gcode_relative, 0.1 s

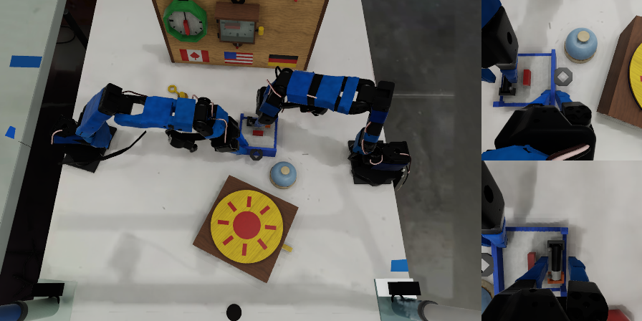R 82 -63 48, 7 24 -97, 100 -1 7, 22. L -8 -33 37, 0 -50 -87, -100 2 -1, 6. Camera -258 -45 623, 37 2 -93, 7 -100 0

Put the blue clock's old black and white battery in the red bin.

T1 G91 G1 X2.9 Y0.8 Z-0.5 A0.5 B-0.1 C0.0 S14.5
T2 G91 G1 X0.1 Y0.3 Z0.2 A0.0 B0.0 C0.0 S0.0
